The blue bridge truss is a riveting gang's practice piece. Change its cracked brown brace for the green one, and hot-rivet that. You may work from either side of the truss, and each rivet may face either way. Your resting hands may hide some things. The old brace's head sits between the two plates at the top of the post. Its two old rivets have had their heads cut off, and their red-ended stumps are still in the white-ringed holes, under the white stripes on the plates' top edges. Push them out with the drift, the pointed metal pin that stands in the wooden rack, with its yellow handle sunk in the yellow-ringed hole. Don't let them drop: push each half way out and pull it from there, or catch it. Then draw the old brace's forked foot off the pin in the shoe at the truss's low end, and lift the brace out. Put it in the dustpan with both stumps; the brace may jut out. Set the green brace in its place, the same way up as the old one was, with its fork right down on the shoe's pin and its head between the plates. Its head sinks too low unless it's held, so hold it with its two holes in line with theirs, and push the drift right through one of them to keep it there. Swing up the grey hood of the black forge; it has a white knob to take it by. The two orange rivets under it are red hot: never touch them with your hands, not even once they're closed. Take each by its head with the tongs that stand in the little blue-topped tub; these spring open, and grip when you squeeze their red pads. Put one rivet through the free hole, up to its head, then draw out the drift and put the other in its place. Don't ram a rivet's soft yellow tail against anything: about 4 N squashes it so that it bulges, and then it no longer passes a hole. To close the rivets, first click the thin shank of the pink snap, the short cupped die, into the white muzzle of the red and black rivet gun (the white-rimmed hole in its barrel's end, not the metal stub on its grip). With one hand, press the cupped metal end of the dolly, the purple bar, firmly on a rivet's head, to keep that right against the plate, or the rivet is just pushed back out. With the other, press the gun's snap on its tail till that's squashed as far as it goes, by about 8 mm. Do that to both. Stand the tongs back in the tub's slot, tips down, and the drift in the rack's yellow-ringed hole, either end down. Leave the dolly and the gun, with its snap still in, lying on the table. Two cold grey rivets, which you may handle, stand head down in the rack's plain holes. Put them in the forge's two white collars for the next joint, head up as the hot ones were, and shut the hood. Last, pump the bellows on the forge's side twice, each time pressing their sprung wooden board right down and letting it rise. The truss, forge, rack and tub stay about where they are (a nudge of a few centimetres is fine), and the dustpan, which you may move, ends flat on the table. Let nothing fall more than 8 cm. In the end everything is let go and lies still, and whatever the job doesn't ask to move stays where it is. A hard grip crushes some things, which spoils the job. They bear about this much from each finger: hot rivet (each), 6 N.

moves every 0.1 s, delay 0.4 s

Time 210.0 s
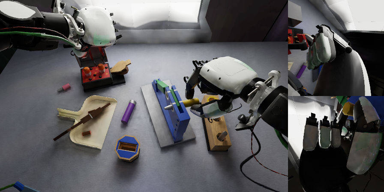C556 R527591305414550489525522406016 L459586354487598516586503551040

L500504500
L501507500
L500509499
L500509499
L500507499
L500507499
L500507500
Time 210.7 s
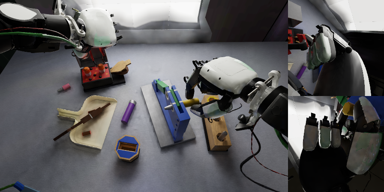C556 R527591305414550489525522406016 L459588354488598516586502551040

L500507499
L500504499
hold
hold
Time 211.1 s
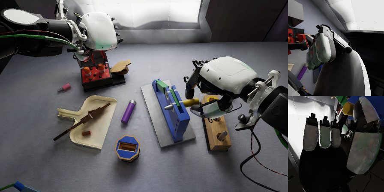C556 R527591305414550489525522406016 L459590354488598516586502551040

hold
L500501500501500501487
L501501500501500501487
L501501499500500500492
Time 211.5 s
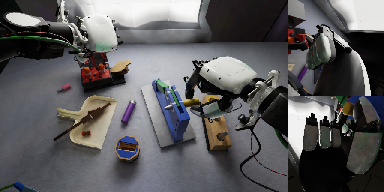C556 R527591305414550489525522406016 L459591354488598516586503551040

L501501500500500500495
hold
hold
hold
